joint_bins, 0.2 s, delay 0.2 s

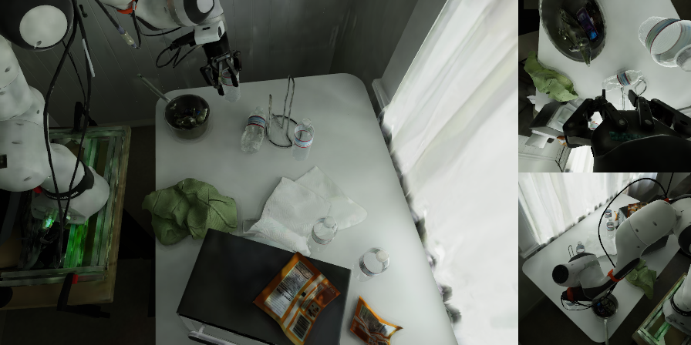R joints 12 14 30 -123 -39 120 116, 448 275 186, 18 -40 -90, 76 63 -14, 55. Camera 486 -444 1005, 4 45 -89, 100 -7 1

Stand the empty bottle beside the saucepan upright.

133 148 122 157 132 113 137 159
